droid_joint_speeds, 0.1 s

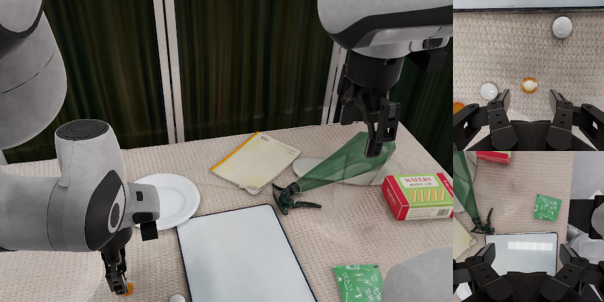R joints 0 -41 0 -155 0 113 45, 321 -246 310, -2 -1 -100, -100 -1 2, 85. L joints -4 -1 -10 -168 -1 168 30, 322 169 57, 0 0 -100, -100 -3 0, 52. Camera -184 72 726, 77 -15 -62, -20 -98 0

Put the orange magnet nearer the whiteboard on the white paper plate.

[0.00, 0.00, 0.00, 0.00, 0.00, 0.00, 0.00, 0.00, -0.01, 0.00, 0.00, 0.00, 0.01, 0.00, -0.01, 0.39]
